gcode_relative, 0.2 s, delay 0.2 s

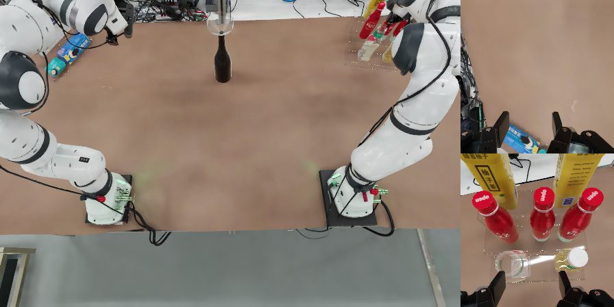R 643 -771 268, 40 -11 -91, -22 -98 2, 70. L 591 465 298, 32 20 -93, -95 6 -31, 57. Camera -304 -4 1158, 37 -1 -93, -3 -100 -1

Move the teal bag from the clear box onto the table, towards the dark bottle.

T1 G91 G1 X-2.5 Y-5.6 Z-0.4 A-0.2 B-0.1 C0.0 S69.6
T2 G91 G1 X2.4 Y18.7 Z-6.3 A-0.4 B-0.7 C2.7 S56.4
